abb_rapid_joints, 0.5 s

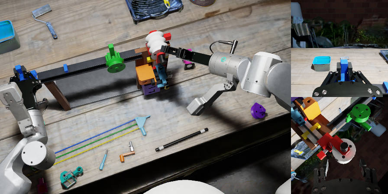R joints 97 72 -69 -117 -11 -15 55, 477 -167 426, 72 47 -51, 3 71 70, 67. L joints -84 66 87 -120 -87 1 55, 575 257 388, 100 5 0, 5 -100 0, 14. Camera 119 34 1067, 37 -12 -92, -31 -95 0
T_ROB_R: MoveAbsJ [97.2,71.8,-68.8,-117.1,-10.6,-14.9,55.4], vmax, fine, tool0;
T_ROB_R: g_MoveTo 66.6;
T_ROB_L: MoveAbsJ [-84.2,65.7,86.6,-120.3,-86.8,0.8,55.4], vmax, fine, tool0;
T_ROB_L: g_MoveTo 13.7;

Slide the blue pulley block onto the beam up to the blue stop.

T_ROB_R: g_MoveTo 66.9;
T_ROB_L: MoveAbsJ [-84.3,67.2,86.6,-120.2,-87.3,1.1,49.4], vmax, fine, tool0;
T_ROB_L: g_MoveTo 0.0;
